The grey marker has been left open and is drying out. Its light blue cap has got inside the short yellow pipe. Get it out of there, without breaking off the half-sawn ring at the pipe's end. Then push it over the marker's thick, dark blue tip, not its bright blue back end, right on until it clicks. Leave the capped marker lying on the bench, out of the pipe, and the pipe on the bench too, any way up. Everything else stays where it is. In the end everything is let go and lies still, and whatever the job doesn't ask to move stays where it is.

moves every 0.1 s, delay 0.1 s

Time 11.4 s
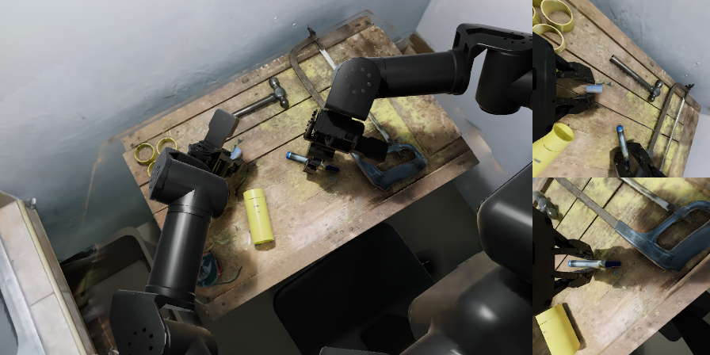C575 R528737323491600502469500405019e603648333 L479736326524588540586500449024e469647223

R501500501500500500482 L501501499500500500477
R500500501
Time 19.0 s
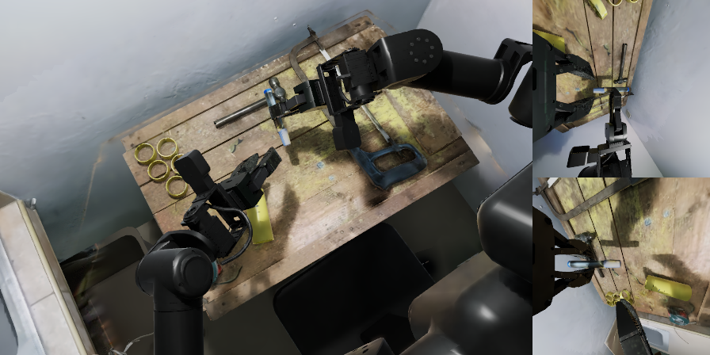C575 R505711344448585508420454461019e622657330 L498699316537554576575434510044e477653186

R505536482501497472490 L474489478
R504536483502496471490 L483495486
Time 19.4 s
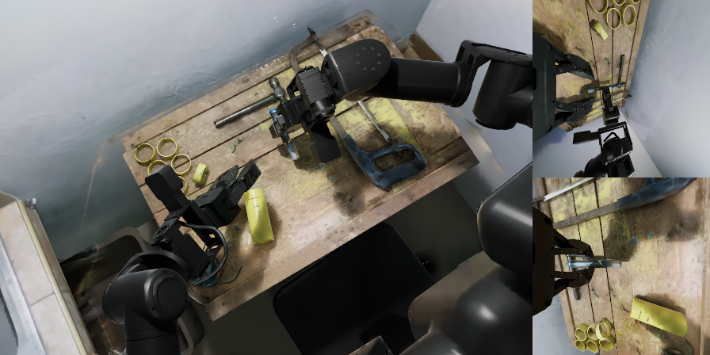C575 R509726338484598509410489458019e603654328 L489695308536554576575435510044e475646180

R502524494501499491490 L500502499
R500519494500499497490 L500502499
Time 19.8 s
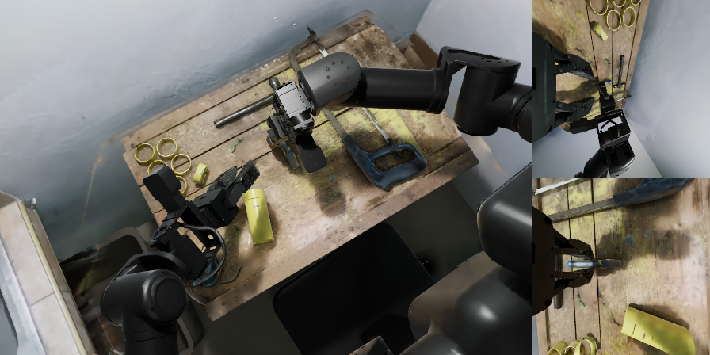C575 R510735336495599510410500457020e594652325 L489695308536554576575435510044e475645180

R500502497500500500523e499496503
R501500501500499500510
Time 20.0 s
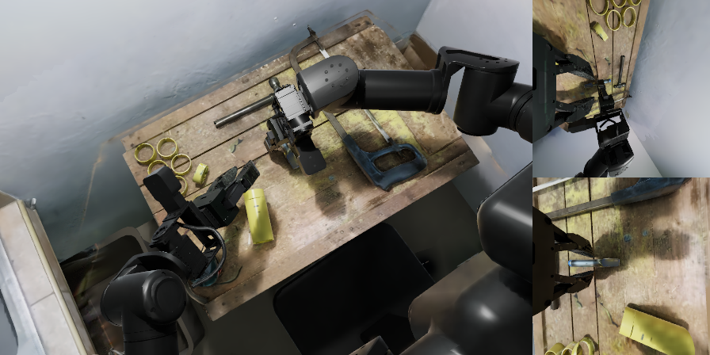C575 R510736335495599510410500457041e594652325 L489695308536554576575435511044e475645180

R502501501
hold
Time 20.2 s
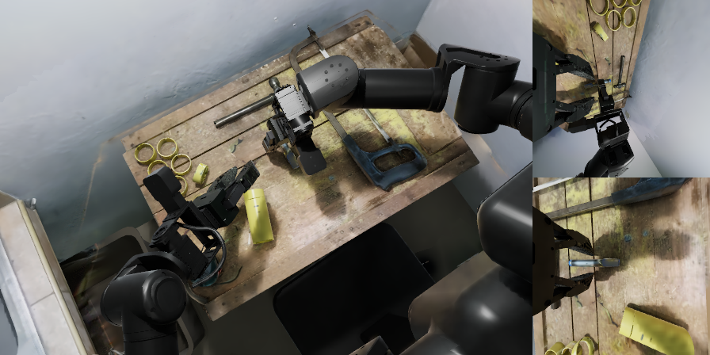C575 R510735335495599510410500456043e594651325 L489695308536554576575435511044e475645180

hold
hold
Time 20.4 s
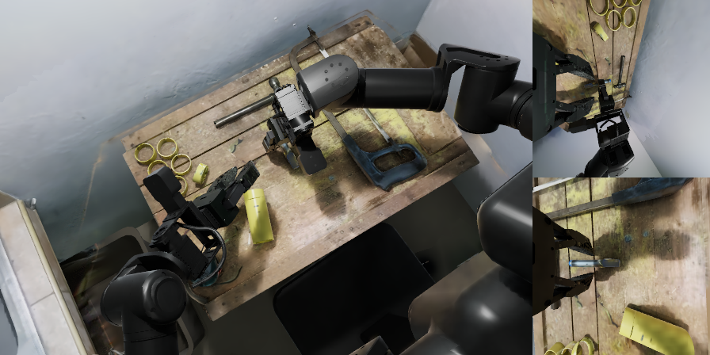C575 R510736336495599510410500456043e594651326 L489695308536554576575435511044e475645180

R501480499
R501459497
R498443498
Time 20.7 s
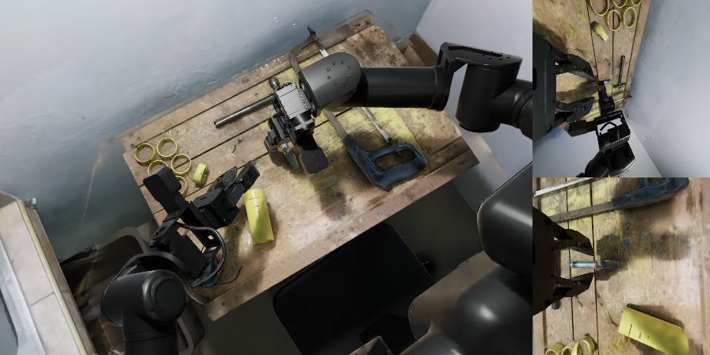C575 R511728335496600509410501456043e596651327 L489695308536554576575435511044e475645180

R499439499
R498462501e504485513
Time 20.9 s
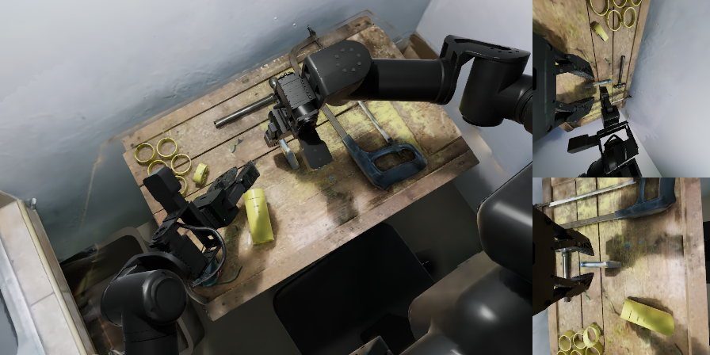C575 R511720334496600509410501456043e597649329 L489695308536554576575435511044e475645180

R497486501e501489508
R501500503
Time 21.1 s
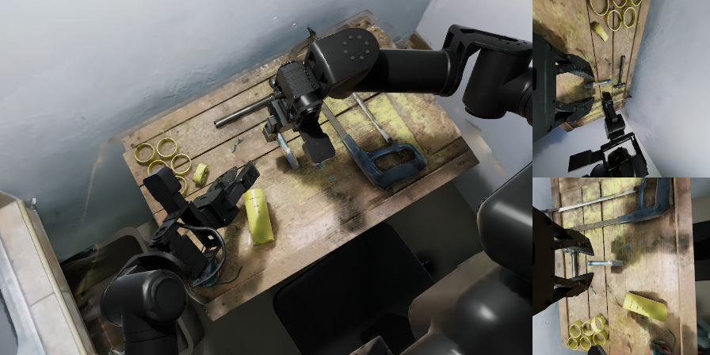C575 R511713334495599509410500456044e597647331 L489695308536554576575435511044e475645180

hold
hold
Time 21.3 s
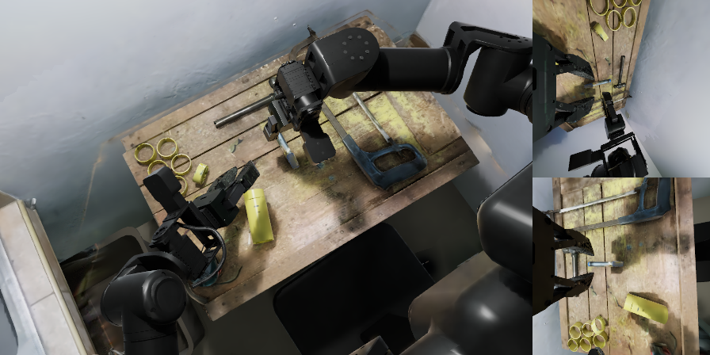C575 R511713334495599509410500456044e597646331 L489695308536554576575435511044e475645180

hold
hold
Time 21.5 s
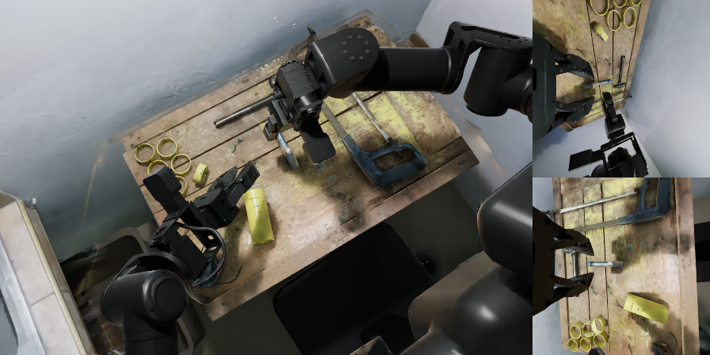C575 R511713334495599509410500456044e597646331 L489695308536554576575435511044e475645180

hold
hold
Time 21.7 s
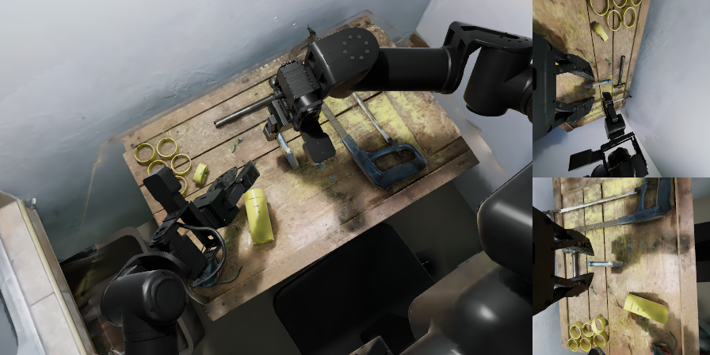C575 R510713334495599509410500456044e597646331 L489695308536554576575435511044e475645180

hold
hold
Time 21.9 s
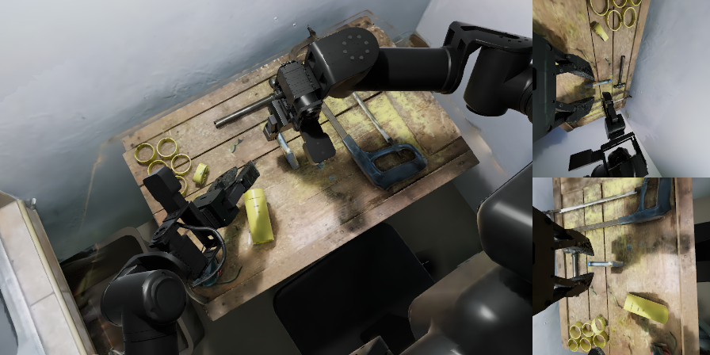C575 R510713334495599509410500456044e597646331 L489695308536554576575435511044e475645180

hold
hold
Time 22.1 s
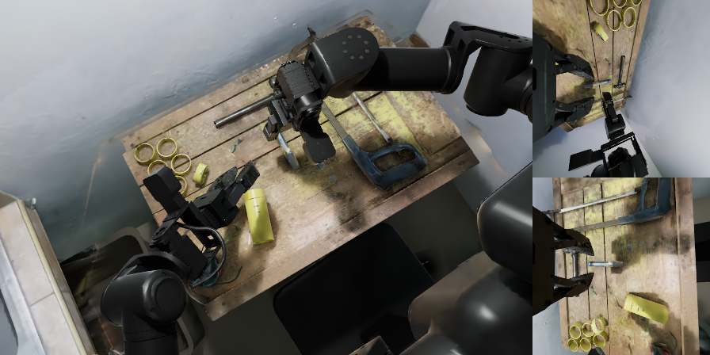C575 R510713334495599509410500456044e597646331 L489695308536554576575435511044e475645180

hold
hold
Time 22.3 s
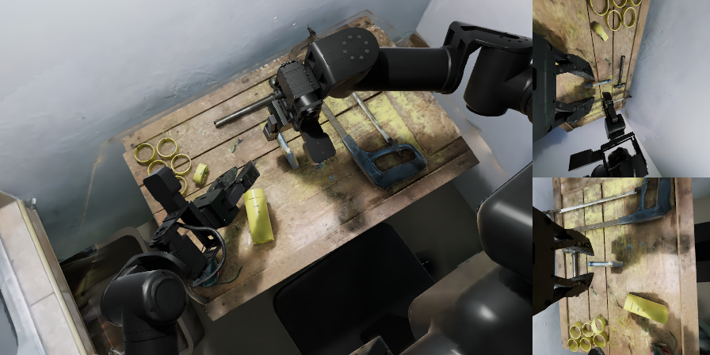C575 R510713334495599509410500456044e597646331 L489695308536554576575435511044e475645180

hold
hold
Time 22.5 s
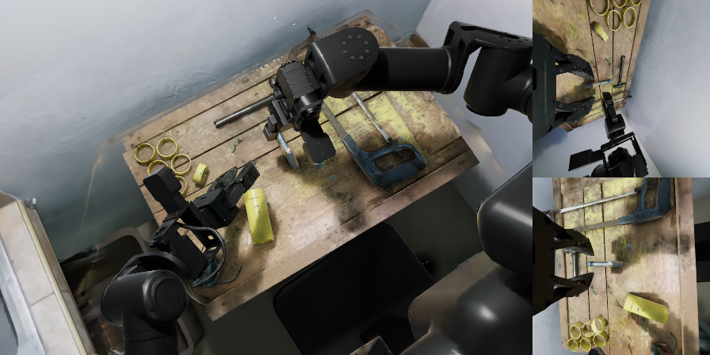C575 R510713334495599509410500456044e597646331 L489695308536554576575435511044e475645180

done
